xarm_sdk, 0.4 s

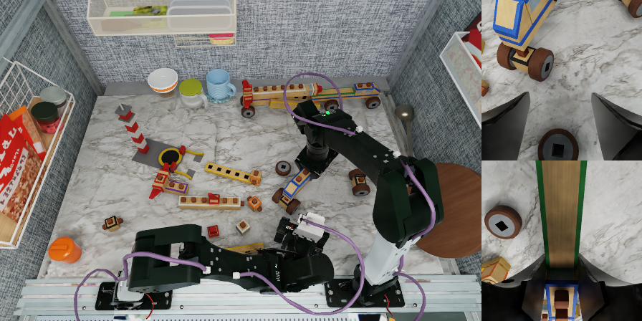R 323 -187 92, 20 -19 -96, -70 -72 0, 32. L 162 -148 74, 90 -33 -28, -35 -93 -5, 69. Camera -117 3 859, 54 1 -84, -1 -100 -2
right.set_servo_cartesian([323.1, -187.1, 92.3, -179.7, -15.8, -44.3])
right.set_gripper_position(323)
left.set_servo_cartesian([162.4, -148.2, 73.6, -169.6, -73.7, -30.6])
left.set_gripper_position(694)

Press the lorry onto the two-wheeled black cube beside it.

right.set_servo_cartesian([322.8, -182.7, 81.9, -178.5, -16.3, -44.4])
right.set_gripper_position(0)
left.set_servo_cartesian([162.5, -148.1, 73.8, -169.7, -73.6, -30.5])
left.set_gripper_position(700)
